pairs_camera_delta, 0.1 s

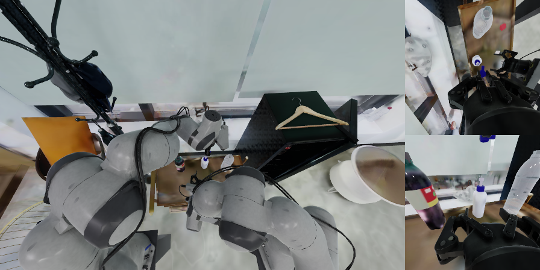R 7 254 987, 16 -68 71, 98 17 -6, 87. L 27 97 884, -4 52 85, -7 85 -52, 21. Camera 1737, 4 -51 -86

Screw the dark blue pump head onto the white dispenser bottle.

R: position x=+0 y=+0 z=+0 rotation rx=-0.1 ry=+0.1 rz=+0.0 | L: position x=-2 y=+0 z=-1 rotation rx=+0.2 ry=+0.3 rz=+0.2 grip=-21
